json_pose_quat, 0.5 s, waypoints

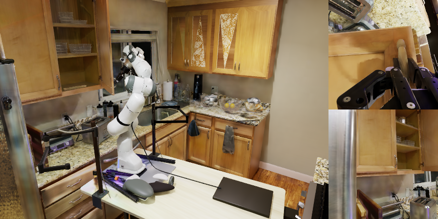R 266 -251 597, 44 46 -77, -72 69 0, 15. Camera -994 1187 959, 46 -83 -31, -88 -48 0
{"arm": {"position": [0.266, -0.251, 0.597], "rotation": [0.313, -0.370, 0.865, 0.133], "gripper": 0.015}}

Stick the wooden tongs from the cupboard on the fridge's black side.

{"arm": {"position": [0.263, -0.257, 0.604], "rotation": [0.316, -0.368, 0.864, 0.134], "gripper": 0.043}}
